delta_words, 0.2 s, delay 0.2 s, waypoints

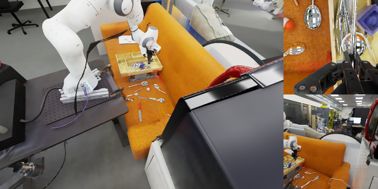R 76 827 992, -6 100 1, -21 -2 98, 11. Camera 1038, 0 81 58, 100 0 0

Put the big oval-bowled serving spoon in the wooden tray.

R right 8 down 28 away 11 tipnear 1 ccw 1 close 11
